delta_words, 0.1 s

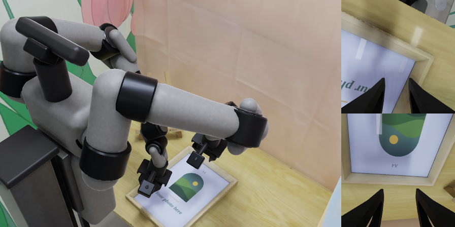R 115 972 807, -10 98 16, -82 -17 54, 40. L -77 1051 726, -33 93 -15, -91 -26 33, 29. Camera 1097, 0 69 72, 100 0 0

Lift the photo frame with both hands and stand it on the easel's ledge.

R right 5 down 10 near 26 tipnear 3 cw 2 tipleft 1 L left 2 down 1 away 8 tipnear 1 cw 4 open 1
